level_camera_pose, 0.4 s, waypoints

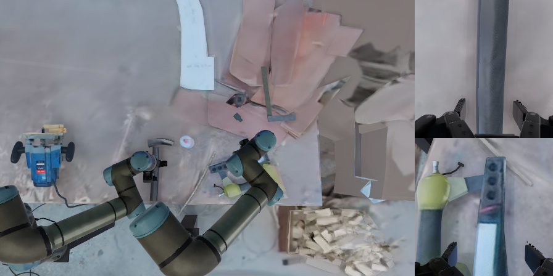R 169 1294 86, -12 98 -15, -30 11 95, 87. L -254 1383 68, 0 100 0, -100 0 1, 65. Camera 1397, 0 99 14, 100 0 0
R542824271488598485470511595087 L436846267500600500400500501065

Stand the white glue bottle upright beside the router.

R542824271488598485470511595088 L437815267500600500400500501064
